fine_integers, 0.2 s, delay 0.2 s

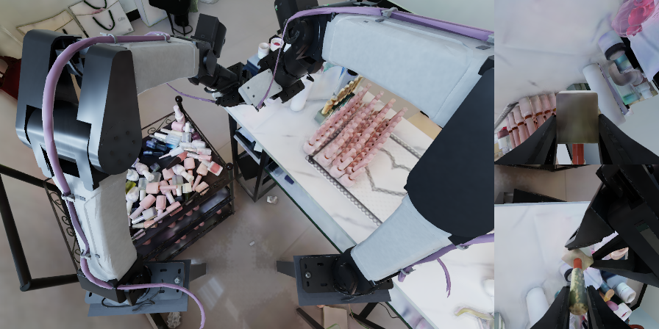R 428 -70 269, 39 27 -88, 68 56 47, 13. L 455 -41 214, 15 -72 -67, 92 -14 36, 30. Camera 41 5 665, 41 -4 -91, -4 -100 3
42846,-7042,26874,12157,25571,6170,1264,45504,-4107,21388,18907,13913,-4312,3027

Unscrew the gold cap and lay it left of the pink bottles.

42727,-7122,27167,12108,25584,6126,0,45646,-3991,21614,18932,13919,-4102,0
